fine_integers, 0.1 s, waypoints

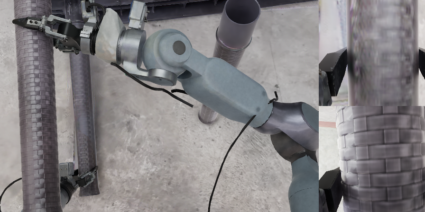R 547 300 753, 29 95 -6, 11 -9 -99, 72. L 398 294 51, 56 -37 -74, -7 -91 40, 67. Camera 110 67 1452, 34 -3 -94, -9 -100 0
54700,29986,75327,-16309,1344,-3316,7181,39844,29390,5084,25994,821,8225,6708

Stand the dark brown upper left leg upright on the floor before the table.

49448,29762,74487,-16132,1265,-3259,3046,39879,29347,5069,25982,981,8222,2616
